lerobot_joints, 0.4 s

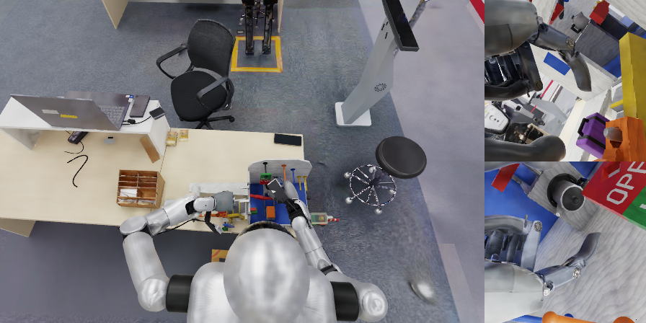R joints -15 3 25 -89 29 2 26, 457 -60 206, 23 77 -60, 96 -27 3, 63, tips 51 105 117, 44 185 113, 15 109 55, -1 115 59, -24 114 57. L joints -55 36 -81 -89 -74 0 -24, 387 140 134, 55 -3 -83, -1 100 -5, 46, tips 44 -115 99, 45 -159 130, 17 -105 64, 1 -110 63, -23 -110 63. Camera -19 39 1316, 47 3 -88, 4 -100 -1
{"right_j1.pos": -14.8, "right_j2.pos": 3.4, "right_j3.pos": 25.3, "right_j4.pos": -89.5, "right_j5.pos": 29.0, "right_j6.pos": 1.7, "right_j7.pos": 25.7, "right_grip.pos": 65, "right_thumb_x.pos": 50.6, "right_thumb_y.pos": 105.3, "right_thumb_z.pos": 117.0, "right_index_x.pos": 44.3, "right_index_y.pos": 184.6, "right_index_z.pos": 113.3, "right_middle_x.pos": 15.4, "right_middle_y.pos": 108.9, "right_middle_z.pos": 54.8, "right_ring_x.pos": -0.7, "right_ring_y.pos": 115.4, "right_ring_z.pos": 59.3, "right_little_x.pos": -24.3, "right_little_y.pos": 113.9, "right_little_z.pos": 57.2, "left_j1.pos": -54.7, "left_j2.pos": 36.5, "left_j3.pos": -81.2, "left_j4.pos": -88.9, "left_j5.pos": -73.7, "left_j6.pos": 0.3, "left_j7.pos": -24.0, "left_grip.pos": 50, "left_thumb_x.pos": 43.6, "left_thumb_y.pos": -115.3, "left_thumb_z.pos": 99.4, "left_index_x.pos": 45.3, "left_index_y.pos": -159.4, "left_index_z.pos": 129.7, "left_middle_x.pos": 16.8, "left_middle_y.pos": -105.2, "left_middle_z.pos": 63.9, "left_ring_x.pos": 1.2, "left_ring_y.pos": -109.9, "left_ring_z.pos": 63.2, "left_little_x.pos": -22.5, "left_little_y.pos": -110.1, "left_little_z.pos": 62.6}

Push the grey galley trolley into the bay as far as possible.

{"right_j1.pos": -12.9, "right_j2.pos": 2.8, "right_j3.pos": 25.1, "right_j4.pos": -91.8, "right_j5.pos": 28.9, "right_j6.pos": 1.6, "right_j7.pos": 25.9, "right_grip.pos": 71, "right_thumb_x.pos": 50.6, "right_thumb_y.pos": 105.3, "right_thumb_z.pos": 117.0, "right_index_x.pos": 44.3, "right_index_y.pos": 184.6, "right_index_z.pos": 113.3, "right_middle_x.pos": 15.4, "right_middle_y.pos": 108.9, "right_middle_z.pos": 54.8, "right_ring_x.pos": -0.7, "right_ring_y.pos": 115.4, "right_ring_z.pos": 59.2, "right_little_x.pos": -24.3, "right_little_y.pos": 113.9, "right_little_z.pos": 57.2, "left_j1.pos": -54.7, "left_j2.pos": 36.5, "left_j3.pos": -81.2, "left_j4.pos": -88.9, "left_j5.pos": -73.7, "left_j6.pos": 0.3, "left_j7.pos": -24.0, "left_grip.pos": 54, "left_thumb_x.pos": 43.5, "left_thumb_y.pos": -115.7, "left_thumb_z.pos": 99.0, "left_index_x.pos": 45.3, "left_index_y.pos": -159.3, "left_index_z.pos": 129.7, "left_middle_x.pos": 16.8, "left_middle_y.pos": -105.2, "left_middle_z.pos": 63.9, "left_ring_x.pos": 1.2, "left_ring_y.pos": -109.9, "left_ring_z.pos": 63.2, "left_little_x.pos": -22.5, "left_little_y.pos": -110.1, "left_little_z.pos": 62.6}
